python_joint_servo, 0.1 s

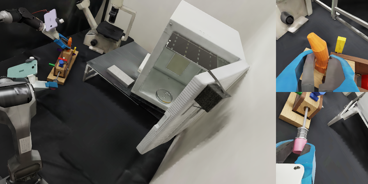R joints 69 100 -51 -83 49 -149, 364 1 69, 86 3 -52, 41 -63 66, 26. L joints 10 131 -115 -53 47 -150, 657 181 102, 68 -52 -51, -62 -78 -3, 22. Camera -174 -509 867, 74 13 -66, 47 -80 37
right.servo_j([1.201, 1.752, -0.896, -1.443, 0.864, -2.600])
right.gripper.move(0.026)
left.servo_j([0.171, 2.285, -2.006, -0.932, 0.826, -2.615])
left.gripper.move(0.022)

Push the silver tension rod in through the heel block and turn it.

right.servo_j([1.218, 1.753, -0.864, -1.458, 0.878, -2.565])
right.gripper.move(0.009)
left.gripper.move(0.005)
